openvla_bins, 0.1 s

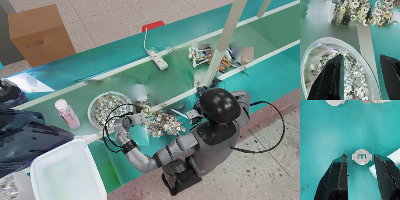R 261 135 1139, -35 64 69, -41 -76 51, 26. L -90 94 978, 23 -10 97, 26 96 4, 36. Camera 1050, 0 -54 -84

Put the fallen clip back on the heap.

129 129 129 128 128 128 80 128 128 128 128 128 128 115
